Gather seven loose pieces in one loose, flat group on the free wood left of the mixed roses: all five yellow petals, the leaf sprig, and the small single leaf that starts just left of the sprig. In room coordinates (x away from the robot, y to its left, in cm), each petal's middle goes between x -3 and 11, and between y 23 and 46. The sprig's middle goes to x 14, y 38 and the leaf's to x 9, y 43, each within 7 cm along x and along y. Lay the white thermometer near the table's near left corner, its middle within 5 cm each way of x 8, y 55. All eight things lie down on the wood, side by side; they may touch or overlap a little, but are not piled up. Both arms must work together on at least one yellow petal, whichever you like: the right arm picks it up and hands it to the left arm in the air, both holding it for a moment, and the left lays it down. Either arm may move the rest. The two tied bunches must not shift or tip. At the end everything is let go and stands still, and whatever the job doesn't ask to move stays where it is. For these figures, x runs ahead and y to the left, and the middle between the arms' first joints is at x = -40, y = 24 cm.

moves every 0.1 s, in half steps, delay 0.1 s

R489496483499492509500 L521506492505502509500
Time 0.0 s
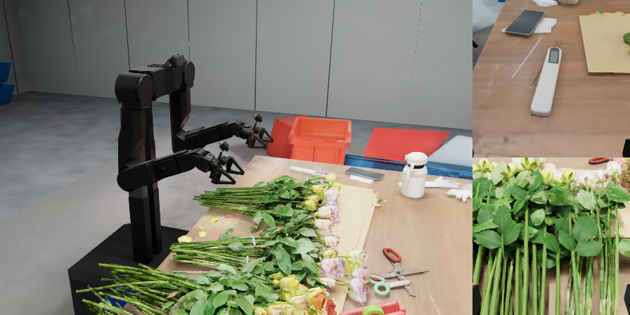C520 R503661649588535469467499406099e389674676 L540663755587536465463499407099e437675807

R481494465501486519500 L541512483509504520500
R459476419494478530500 L579512466516508531491
R453458396493470534500 L602514458521512539491
R449448378487470535500 L616520457526512542488
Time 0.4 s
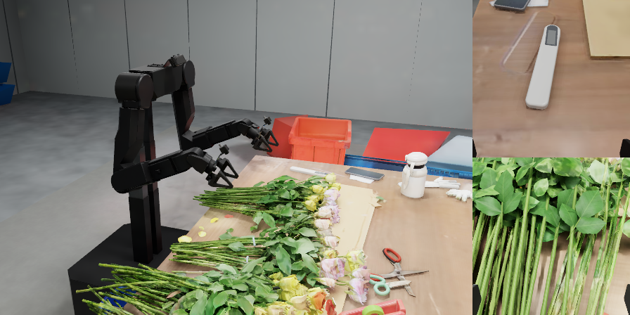C520 R497663644584553485483498401099e386669663 L548667751577555466460499408093e450673803

R449460380489470538500 L614526462527510543494
R449478385493470545500 L609534460526510546490
R449480380495472544500 L608536464526510548494
R451476378494474543500 L597534473524508542492
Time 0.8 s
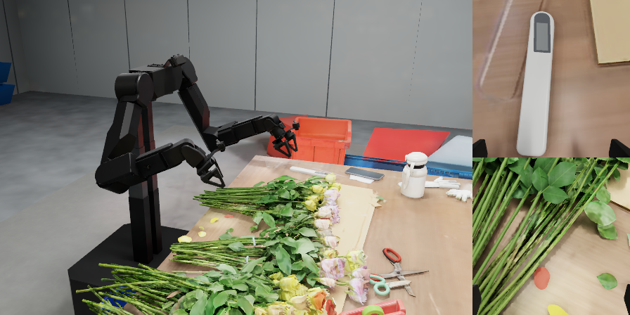C520 R486656626567574503513492401099e381648633 L568671742553580472453500412079e480663794

R449482380495474544500e497334388 L583530482522506537495
R456490399498476541500e505342409 L554532491517504530495
R451494401494482541500 L540528492513502525500
R470496430499488526500 L518518496507502514500
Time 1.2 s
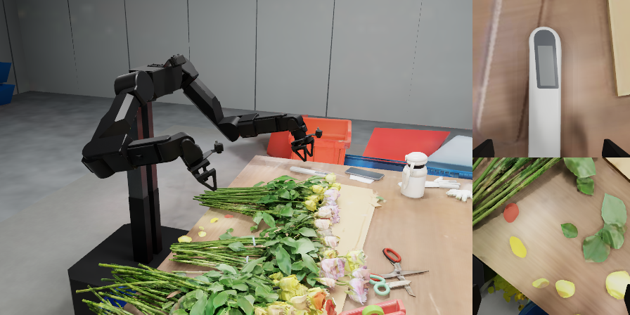C520 R476650607543590511536495407099e381621614 L583675737534592480449500414071e500648787

R483502455502492518500e521442477 L508506499503500508500
R490502474502498512500e511456483
R490494474498504505500
R501496491 L502496499
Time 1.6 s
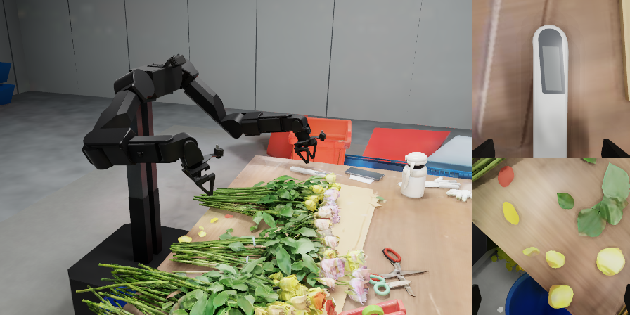C520 R473651601531594514543500410099e384611610 L585677738529594483449500414071e503644786

R500498494 L502496499
R500498494 L502496499
R500498494 L502496499
R500498496
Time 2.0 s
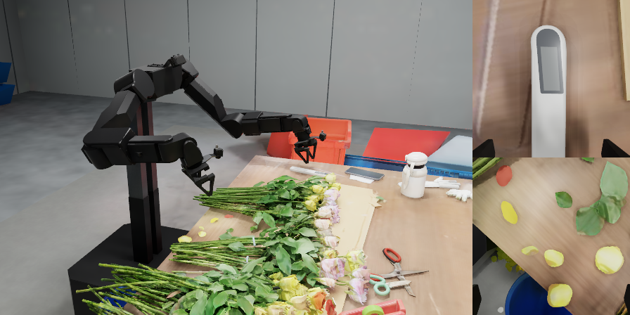C520 R473651600531594514542500409099e384611609 L585676737529594482449500414071e503644786

hold
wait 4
R503514490497490503500 L502518499
R508528480494480507500 L503538501
R517552460489470510489e567498492 L499552503
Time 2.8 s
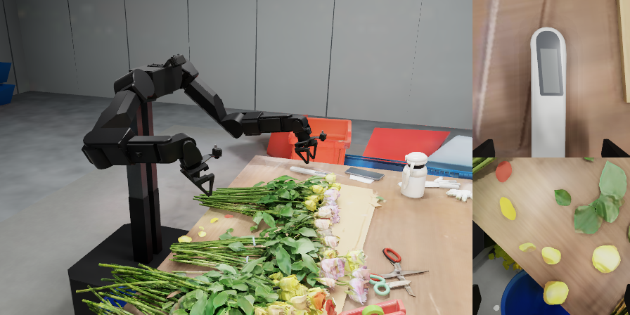C520 R472651598530594514546498411099e386611609 L585678737529594482449499414071e503644786

R524584461487458517489e594504495 L497554503
R519592454487458522486 L493550505
R526586454490460519493 L492546507
R530582459493460515488 L493538505
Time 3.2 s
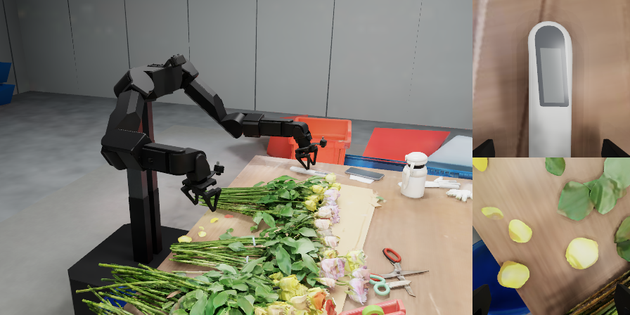C520 R474665587516599507573494431083e401610608 L586685737529594481449499414071e503643786

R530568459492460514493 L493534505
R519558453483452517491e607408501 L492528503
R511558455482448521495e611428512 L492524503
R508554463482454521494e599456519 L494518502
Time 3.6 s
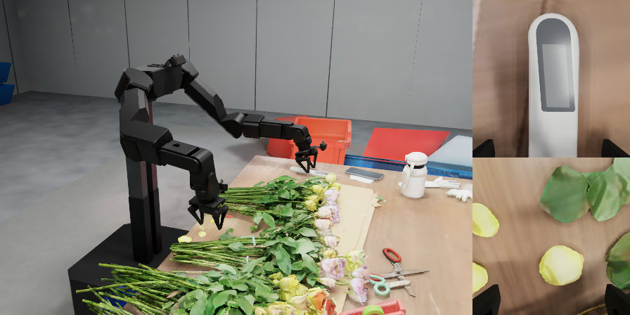C520 R478676582511599508583495445072e415603608 L586688737529594482449499414071e503643786

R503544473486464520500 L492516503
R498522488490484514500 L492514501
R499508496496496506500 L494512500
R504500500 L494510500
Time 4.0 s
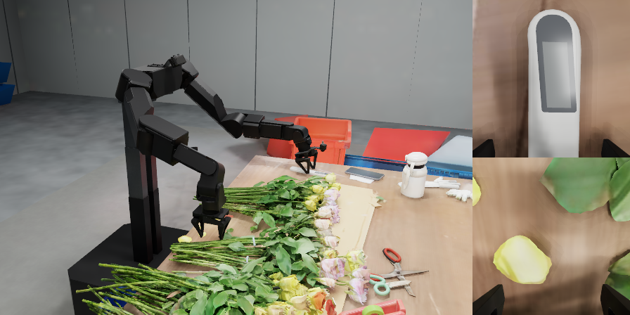C520 R479684576501600502593500464066e429598611 L586689737529594482449499414071e503643786

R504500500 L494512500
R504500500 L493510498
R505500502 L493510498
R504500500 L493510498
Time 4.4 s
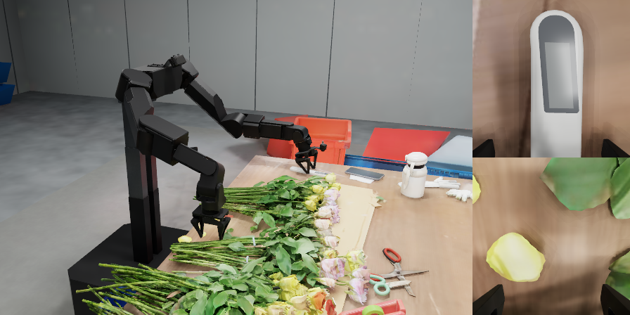C520 R479684576501600501593500464066e429598611 L586689738529594482449500414071e503643786

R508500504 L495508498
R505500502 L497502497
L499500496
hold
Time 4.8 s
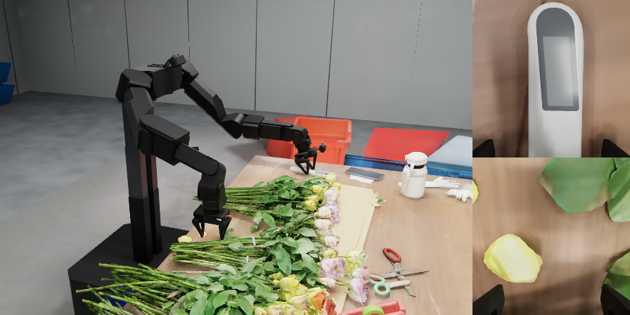C520 R479684576500600501594500465066e430598611 L585690738529594483449500414071e503644786

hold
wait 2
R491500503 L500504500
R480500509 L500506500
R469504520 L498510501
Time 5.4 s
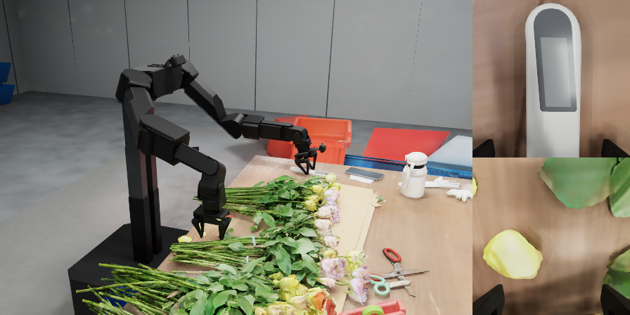C520 R479684576499600499594500465066e429598611 L585690738529594482449500414071e503644786

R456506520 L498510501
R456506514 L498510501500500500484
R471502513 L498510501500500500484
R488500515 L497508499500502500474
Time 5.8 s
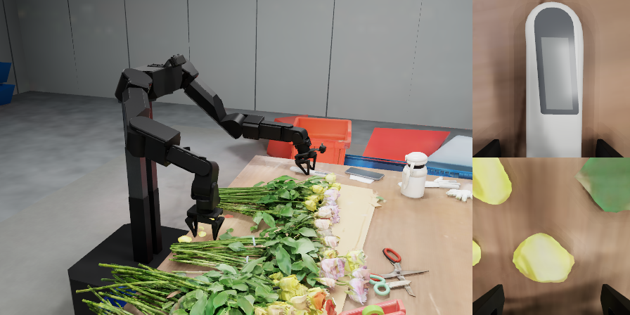C520 R474685578498600498594501465066e422599609 L586691738529594482449500414063e503644786

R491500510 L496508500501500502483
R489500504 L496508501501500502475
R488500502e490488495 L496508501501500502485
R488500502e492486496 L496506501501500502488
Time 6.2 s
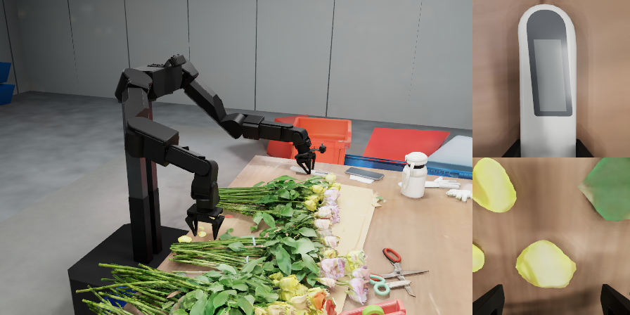C520 R474685580499600499594500466066e420600609 L586691737530594482449500414033e503644786

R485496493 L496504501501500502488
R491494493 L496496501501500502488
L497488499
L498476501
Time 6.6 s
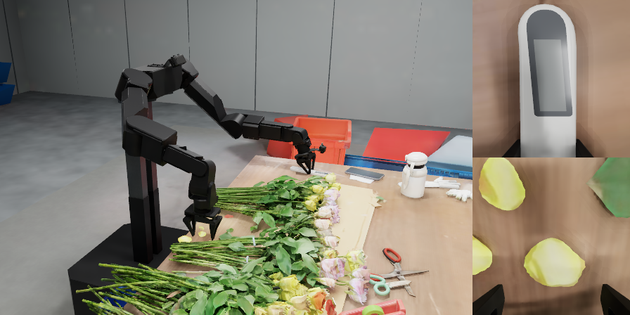C520 R472685580499600500594501465066e419598608 L586691738530594482449500414033e503644786

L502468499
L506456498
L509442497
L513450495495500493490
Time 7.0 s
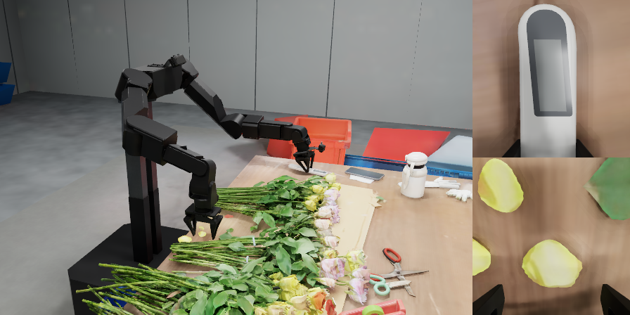C520 R472684580500600501594500465066e419598608 L584688738527595484448501415033e502644786

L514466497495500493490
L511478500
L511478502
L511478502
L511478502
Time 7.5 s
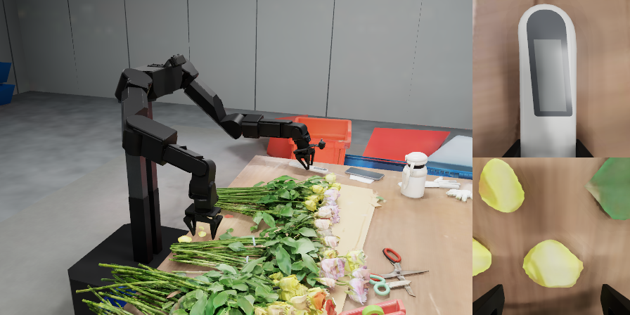C520 R472684580500600501594500465066e419598608 L584686737528595484447501415033e502644786

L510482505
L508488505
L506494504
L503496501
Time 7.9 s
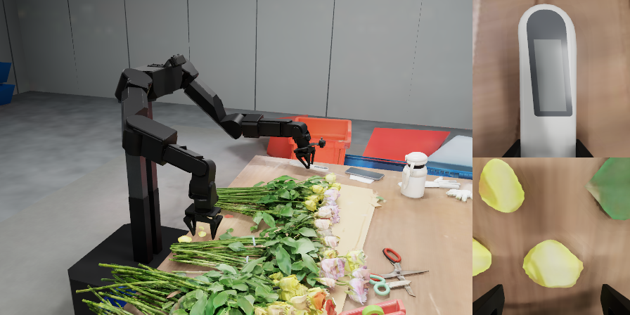C520 R472684580500600501594500465066e419598608 L584684737529594483447500415033e502644786

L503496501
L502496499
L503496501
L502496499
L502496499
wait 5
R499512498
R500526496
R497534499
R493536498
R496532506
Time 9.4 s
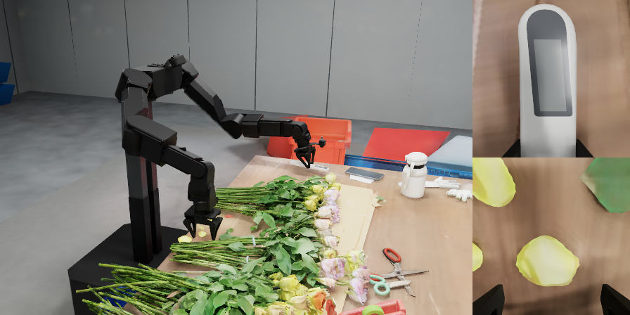C520 R472686578502600500594498465066e419598608 L585684737529594482447500415033e503644786

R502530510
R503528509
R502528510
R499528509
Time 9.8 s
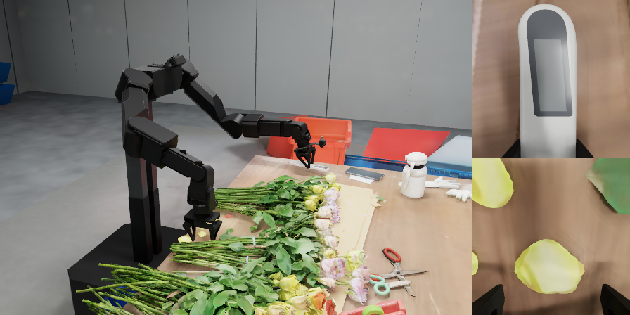C520 R472688578502600500593498464066e420599608 L585684737529594482447500415033e503644786

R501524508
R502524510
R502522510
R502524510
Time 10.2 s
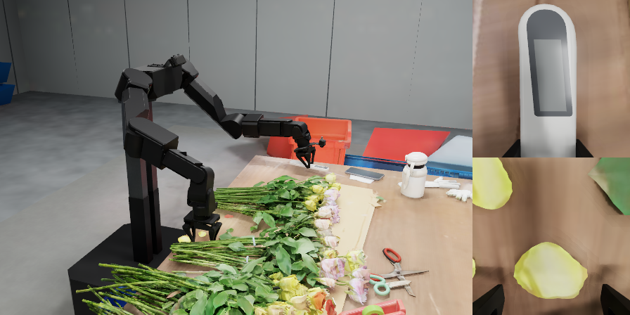C520 R472690578502600500593498464066e421600609 L585684737529594482447500415033e503644786

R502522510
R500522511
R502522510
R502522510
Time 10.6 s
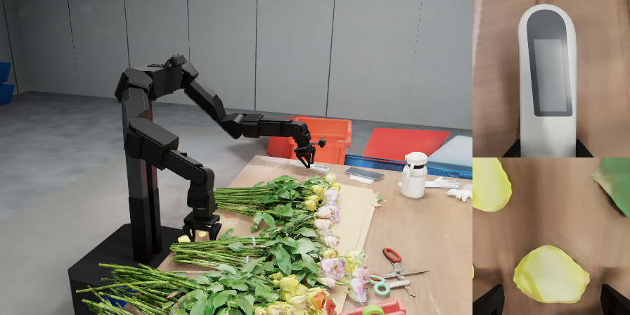C520 R472691578502600500593498464066e421601609 L585684737529594482447500415033e503644786

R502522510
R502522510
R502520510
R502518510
